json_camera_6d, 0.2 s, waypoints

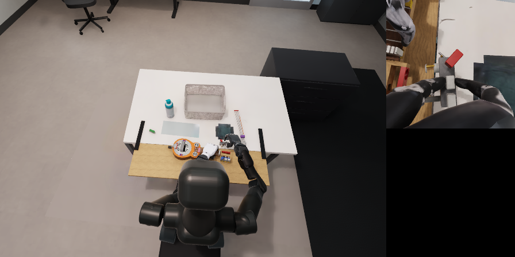R 229 97 1358, -51 32 80, 3 -92 39, 10, tips -16 99 166, -15 136 175, -33 104 137, -39 104 115, -53 104 115. L 163 176 1331, 55 51 66, 48 -84 25, 36, tips 42 105 149, 42 166 146, 50 116 106, 63 116 91, 86 113 82. Camera 1286, 2 -52 -86
{"right": {"position": [0.229, 0.097, 1.358], "rotation": [-0.860, -0.222, -0.459, 0.028, -0.919, 0.392], "gripper": 0.010, "thumb": [-0.016, 0.099, 0.166], "index": [-0.015, 0.136, 0.175], "middle": [-0.033, 0.104, 0.137], "ring": [-0.039, 0.104, 0.115], "little": [-0.053, 0.104, 0.115]}, "left": {"position": [0.163, 0.176, 1.331], "rotation": [-0.688, -0.177, 0.704, 0.476, -0.842, 0.254], "gripper": 0.036, "thumb": [0.042, 0.105, 0.149], "index": [0.042, 0.166, 0.146], "middle": [0.050, 0.116, 0.106], "ring": [0.063, 0.116, 0.091], "little": [0.086, 0.113, 0.082]}}

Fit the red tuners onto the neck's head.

{"right": {"position": [0.241, 0.104, 1.357], "rotation": [-0.853, -0.314, -0.418, 0.136, -0.905, 0.402], "gripper": 0.000, "thumb": [-0.016, 0.099, 0.166], "index": [-0.015, 0.136, 0.175], "middle": [-0.033, 0.104, 0.137], "ring": [-0.039, 0.104, 0.115], "little": [-0.053, 0.104, 0.115]}, "left": {"position": [0.160, 0.176, 1.333], "rotation": [-0.688, -0.174, 0.704, 0.473, -0.843, 0.254], "gripper": 0.021, "thumb": [0.042, 0.104, 0.149], "index": [0.042, 0.167, 0.146], "middle": [0.050, 0.116, 0.106], "ring": [0.063, 0.116, 0.091], "little": [0.086, 0.113, 0.082]}}
